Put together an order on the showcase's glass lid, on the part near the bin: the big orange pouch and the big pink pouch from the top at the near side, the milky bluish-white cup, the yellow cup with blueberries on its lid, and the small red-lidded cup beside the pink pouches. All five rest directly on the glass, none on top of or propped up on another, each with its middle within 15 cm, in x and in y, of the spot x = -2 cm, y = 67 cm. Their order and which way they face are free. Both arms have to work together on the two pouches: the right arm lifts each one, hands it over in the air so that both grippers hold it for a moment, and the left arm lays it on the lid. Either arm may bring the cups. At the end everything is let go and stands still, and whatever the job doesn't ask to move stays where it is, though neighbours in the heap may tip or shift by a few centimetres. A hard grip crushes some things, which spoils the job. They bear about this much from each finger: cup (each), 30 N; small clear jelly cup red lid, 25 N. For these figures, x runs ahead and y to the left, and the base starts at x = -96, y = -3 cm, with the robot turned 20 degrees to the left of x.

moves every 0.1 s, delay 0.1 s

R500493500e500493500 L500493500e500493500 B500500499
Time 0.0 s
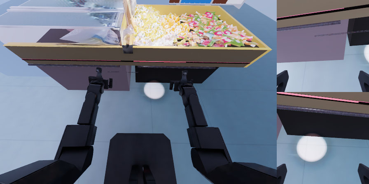C561 R578634347509554584599487498099e583608229 L441630349491551585599517500099e434607231

R498488500e499486500 L498484501e500486501
R498481500e499479500 L497477501e500479501
R498475499e499474500 L498472501e500474501
R499471500e499470500 L499468501e500470501
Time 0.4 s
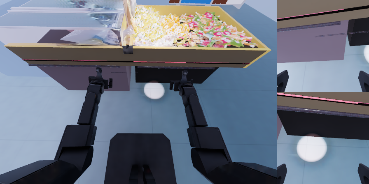C561 R578633347509554584599487498099e583608229 L441629349491551585599517500099e434607231

R499467500e499466500 L499465501e500466501
R499463500e499462500 L498460502e500462501
R499460501e499458500 L496458502e500458501
R500460501e499454500 L496458502e500454500
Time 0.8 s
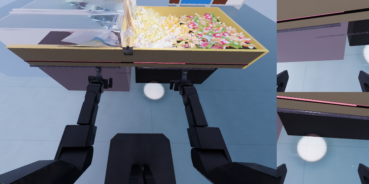C560 R573630347509555583599488497099e578607230 L436626351491552585598517500099e429606233

R500460500e498451499 L495458501e500450499
R500460500e497447499 L497458501e502447499
R500460501e496443499 L498458502e503443499
R500460501e495439499 L499458502e504439499
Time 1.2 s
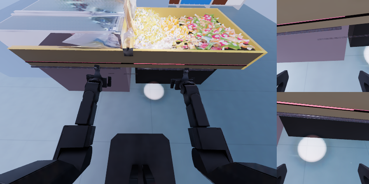C560 R574626348508555583599488498099e580606231 L436622350490552585599517501099e430605232

R500459501e494436499 L498458503e505436499
R499465502e493439499 L498463503e507439499
R500465502e492435499 L499463504e508435499
R500471502e492438499 L498467504e508439499
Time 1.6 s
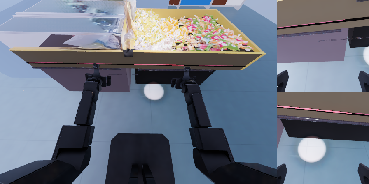C560 R574622348508555583599488498099e581605231 L436619350490552585598517501099e429604233

R500474502e491442499 L499470504e508442499
R500471502e491438499 L498467504e508438499
R500473501e491441499 L498470503e508441499
R500469502e491437499 L499466503e508437499
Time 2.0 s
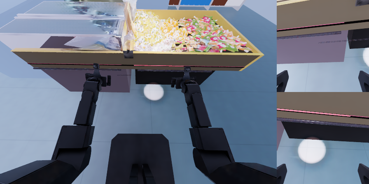C560 R576621351509554583599488497099e582604234 L438618354491552585598517500099e429603237

R500473501e491440499 L498469503e508440499
R500469502e491436499 L498465504e508436499
R500472501e491439499 L498468503e508439499
R500475502e491442499 L498471504e508442499
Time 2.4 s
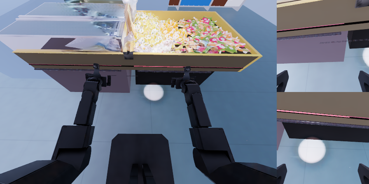C560 R575622344509555583599488498099e581604228 L437618347490552585598517501099e429603230

R500471502e491438499 L498467504e508438499
R500474501e491441499 L498470503e508441499
R500469501e491437499 L498466503e508437499
R500473501e491440499 L498469503e508440499
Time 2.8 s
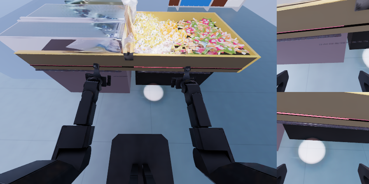C560 R573624349509555583599488498099e580606232 L435620351490552585598517501099e428605234

R500476502e491443499 L498473504e508443499
R500479501e491446499 L498476503e508446499
R500481501e491449499 L498478503e508449499
R500484500e491452499 L498480502e508452499
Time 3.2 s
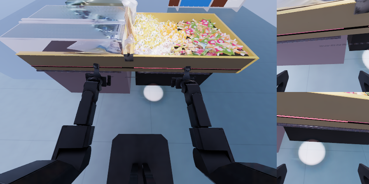C560 R574625351508553584599488498099e581607234 L436621353490551586598517501099e429606236

R499486499e491455499 L498481502e508455499
R499484500e492457499 L499481502e508458499
R499485500e492460499 L500482501e507460499
R498484500e492463499 L500482501e507463499
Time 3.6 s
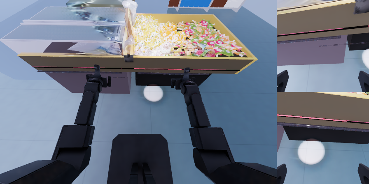C560 R573628351509554584599487498099e579607233 L434624353491551585598517500099e427606236

R497485500e493466499 L501483501e507466499
R498484500e495469499 L502483501e507469499
R500484499e496471499 L502483500e506472499
R500484499e497474499 L500483500e504474499
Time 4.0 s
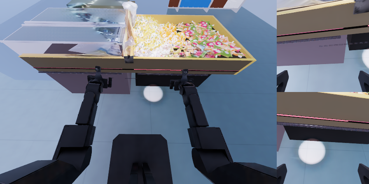C560 R573632350508554584599487499099e580608232 L437628352491551585598517500099e429607234

R500483500e498477500 L498484500e502477499
R501484500e499479500 L499484499e502480499
R501484500e499482500 L500484500e502483499
R501488500e499485500 L501487500e501485499
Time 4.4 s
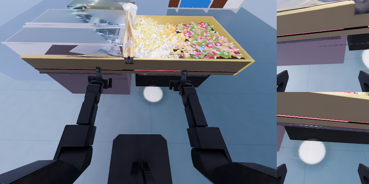C561 R574631349508554583599487499099e580606232 L437627351491552585598517500099e431606233

R501490500e499488500 L500490500e501488499
R500493500e499491500 L501493500
R500496500 L500496500
R500498501
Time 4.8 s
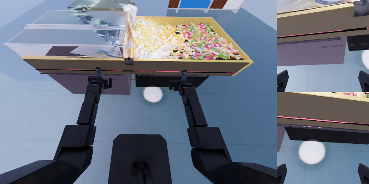C560 R574628352508555583599487498099e579603235 L436624355491552585598517500099e430602237

hold
hold
R497499498500497498500 L502499497499501499460
R494500495499494496500 L503499493498501499460
R490499492497488492500 L504499487495501498466
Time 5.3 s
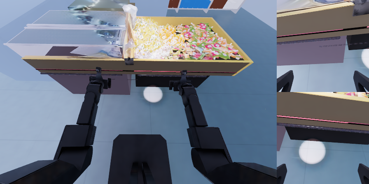C560 R572629352507556583599486501099e581603235 L437624354491553584598518499064e430603236

R486499487495483488500 L506498481493503497486
R487497483494480484500 L508498474491504495500
R483496482494477483500 L505500468489504496500
R479495482494475484500 L506497464488504496500
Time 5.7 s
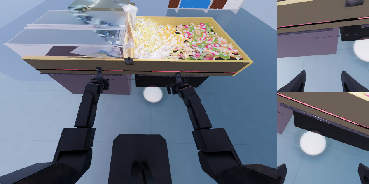C560 R564630346495564576590470531099e588600234 L442624346499565576599510492050e430603233

R480496482494475484500 L505495461486505495500
R480495483495476484500 L504494460486506496500
R480494485495476483500 L502494461487506497500
R479491487495475484500 L504495460486506496500
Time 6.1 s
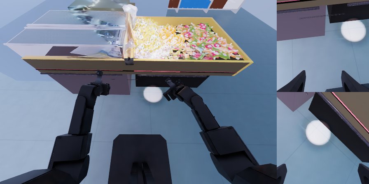C560 R554632336486576563565459564099e598596238 L447623331512580559599498483050e429603227

R479491487495475484500 L504496459485505496500
R480493486495476485500 L505495461486505496500
R478495485494476485500 L505496461487506495500
R478495485493476485500 L503497464488505496500e472488488
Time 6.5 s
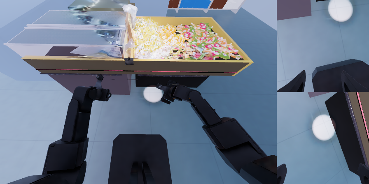C560 R545632329485586549528457586099e602591247 L452621316524589539596484477050e425601223

R478495486494476486500 L501498466488504498500e466486491
R480495487495477486500 L503499469489507500500
R479497485494478487500 L509500472491506497500
R481498489494482490500 L507501476492505498500e462480500
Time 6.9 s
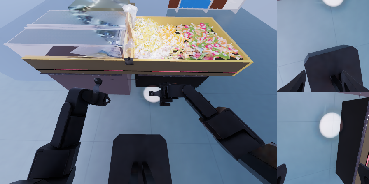C560 R538631322492593535489464593099e600588258 L454619306532591525594474478050e417598221

R480498492495486493500 L500502478493505502500e460478502
R487501494496490495500 L500501483495505501500
R491502495497493497500 L503501487496504499500
R496502498498497499500 L501502490497502500500e484489501
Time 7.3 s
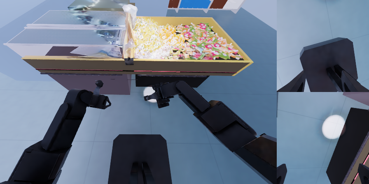C560 R532631319495595530472470591099e597587265 L455619301533593518593471477050e408593222

R497501499 L500503492e484489501
L497502492499503503500
L499501495
L500501495
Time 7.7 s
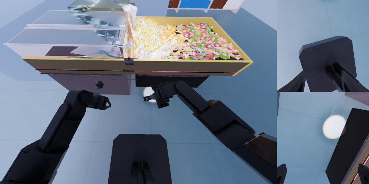C560 R532631319495595529472470591099e597587265 L455619301532593517593472477050e406592222

L500502495
L499501496
L498501496
L499501497
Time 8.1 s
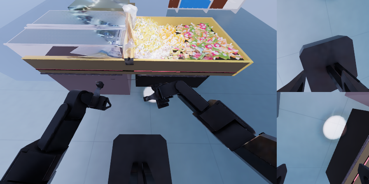C560 R532631319495596529472471591099e597587265 L454620300532593517593473476050e405591222

L500501497
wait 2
B505499499
B510498498
B515497498
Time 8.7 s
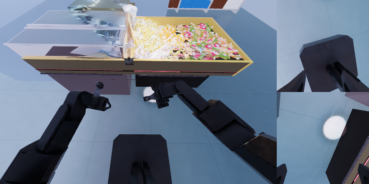C560 R532631319495596529471471591099e597587266 L454620300532593516593473476050e405591223

B518496498
B520495497
B520495497
B520495497
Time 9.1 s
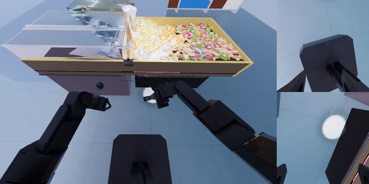C560 R537631320495596529472471591099e601587266 L459620300532593516593473475050e409591223

B520495497
B520495497
B520495497
B520495497
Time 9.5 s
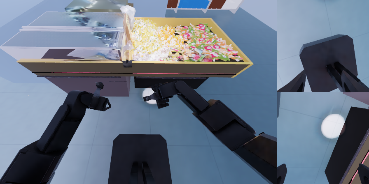C560 R535634318495596529471471591099e600590264 L457623298532593516593473476050e408594220

B520495497
B520495497
B520496497
B520496498
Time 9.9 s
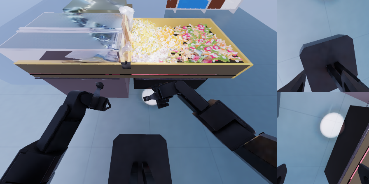C559 R535635320495596529471471591099e600591267 L458624300532593516593473476050e408595223

B519496498
B519495497
B519495497
B520495497
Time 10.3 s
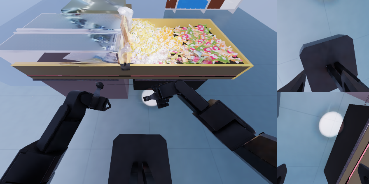C560 R532635314495596529472471591099e596591260 L454624294532593516593473475050e404595217

B520495497
B520495497
B520495497
B520495497
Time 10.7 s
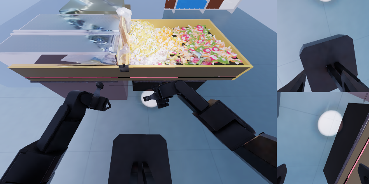C560 R535637314494596529471471591099e600593261 L457626293532593516593473476050e408597216

B520495497
B520496497
B520496498
B520496497
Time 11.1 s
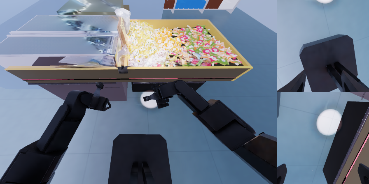C560 R529633320494596529471471591099e595589266 L452622299532593516593473476050e403593222

B520495497
B520495497
B520495497
B520495497
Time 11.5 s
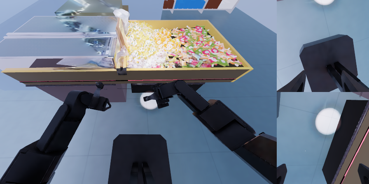C560 R532635318495596529472471591099e597591264 L455624298532593516593473475050e405595221

B520495498
B520495498
B520495497
B520495497
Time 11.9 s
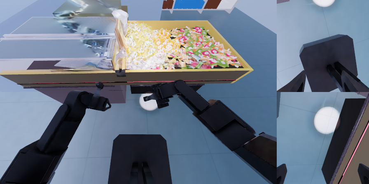C560 R529635321495596529472471591099e594591268 L451624302532593516593473475050e401595225

B520495497
B520495497
B520496497
B519496497
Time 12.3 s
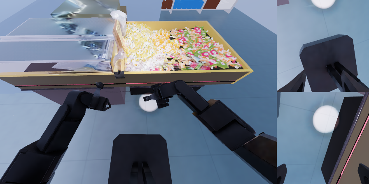C560 R533633320495596529472471591099e597589266 L455622300532593516593473475050e405593223

B519496497
B519495497
B520495497
B520495497
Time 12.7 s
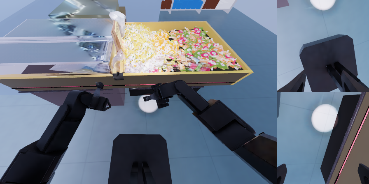C559 R532633319495596529471471591099e597589265 L454622299532593516593473476050e405593221

B520495497
B520495498
B520495497
B520495497
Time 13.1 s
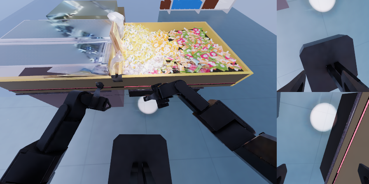C560 R532635318495596529472471591099e597591264 L455624298532593516593473475050e405595221

B520496497
B520496497
B520496497
B520495498
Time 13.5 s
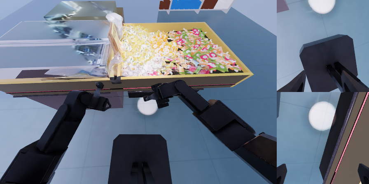C560 R533638319495596529472471592099e598594265 L455627300532593516593473475050e405598223

B520495498
B520495497
B520495497
B520495497
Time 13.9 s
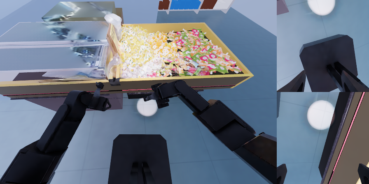C560 R534634319495596529472471592099e599590265 L457623299532593516593473475050e406594222

B520495497
B520495497
B519496497
B519496497
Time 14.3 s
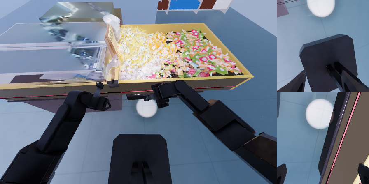C560 R531634317495596529471471591099e596590263 L453623297532593516593473476050e403594219

B519496497
B520495497
B520495497
B520495498
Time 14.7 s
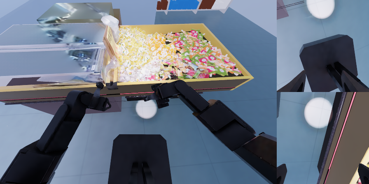C560 R534634318495596529472471591099e598590264 L456623298532593516593473475050e406594221

B520495497
B520495497
B520495497
B520495497
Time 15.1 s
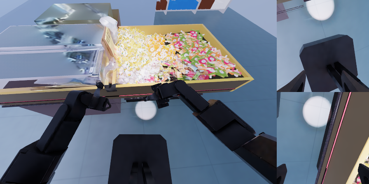C560 R535636315495596529472471592099e600591261 L457624295532593516593473475050e407595218

B520496497
B520496497
B520496497
B520495497
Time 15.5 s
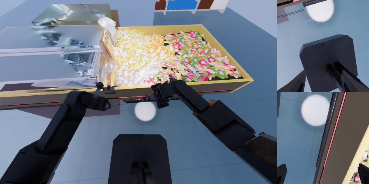C560 R536631315495596529472471591099e601587261 L458620295532593516593473475050e408591218

B520495498
B520495498
B520495497
B520495497
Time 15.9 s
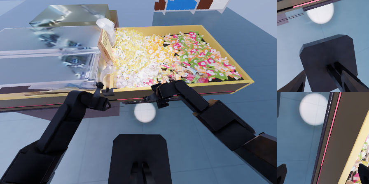C560 R533635318495596529472471592099e597591264 L455624299532593516593473475050e404595222

B520495497
B520496497
B520496497
B520496497
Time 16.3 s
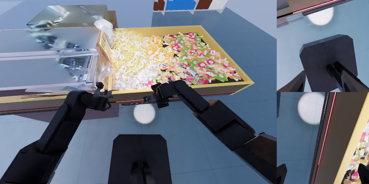C559 R532635316495596529472471592099e597591262 L455624297532593516593473475050e404595221

B520495497
B520495497
B520495497
B520495497
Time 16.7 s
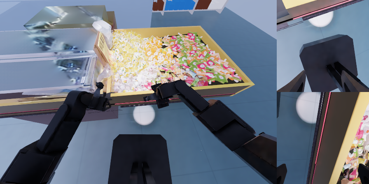C560 R531633318495596529472471591099e596588264 L454622298532593516593473475050e404593221

B520495497
B520496498
B520496497
B520496497
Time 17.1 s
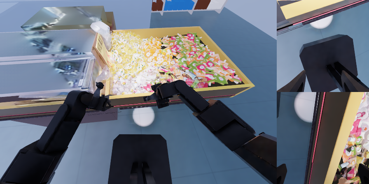C560 R533634319495596529472471591099e598590265 L455623299532593516593473475050e405594222

B520495497
B520495497
B520495497
B520495497
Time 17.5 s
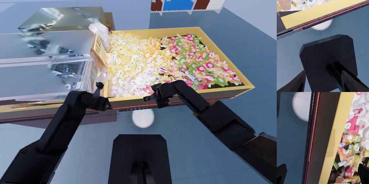C560 R533634318495596529471471591099e598590265 L456623299532593516593473475050e406594221

B520495497
B520495498
B519496498
B519496497
